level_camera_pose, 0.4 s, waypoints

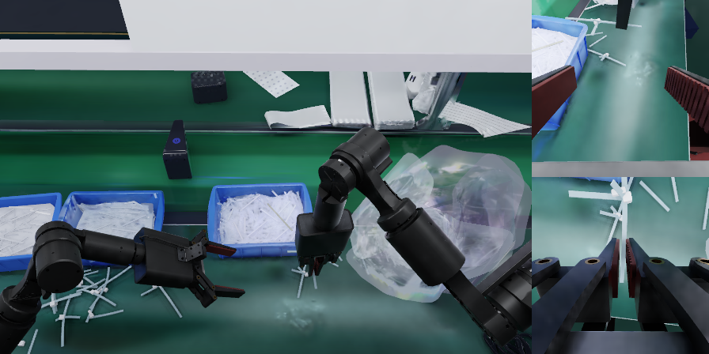R 97 865 448, -1 99 10, 99 0 13, 7. L -62 823 418, 75 65 17, 22 0 -98, 86. Camera 973, 0 78 63, 100 1 0
R524716362499599510599500513007 L484706354575565517522500402086

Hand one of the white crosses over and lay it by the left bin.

R522717361494599508583501556002
